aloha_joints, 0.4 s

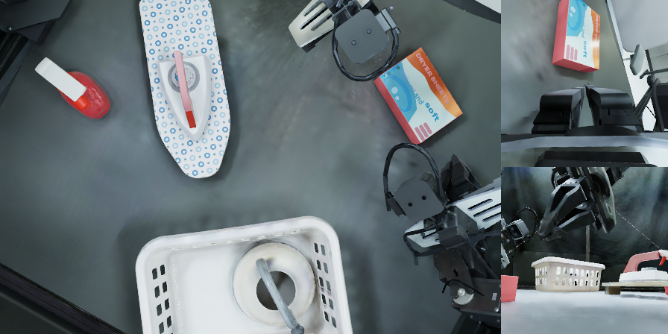R joints 17 20 11 -26 19 74, -139 66 90, -6 65 -75, -80 42 43, 0. L joints 37 0 61 -55 67 88, -42 260 62, -77 -24 -59, -63 32 71, 0. Camera 149 23 759, -6 -3 -100, -48 88 0
[0.651, 0.001, 1.057, -0.958, 1.176, 1.541, 0.00, 0.291, 0.348, 0.201, -0.451, 0.337, 1.295, 0.00]

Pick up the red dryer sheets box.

[0.651, 0.001, 1.057, -0.958, 1.176, 1.540, 0.00, 0.312, 0.390, 0.235, -0.681, 0.279, 1.515, 0.00]
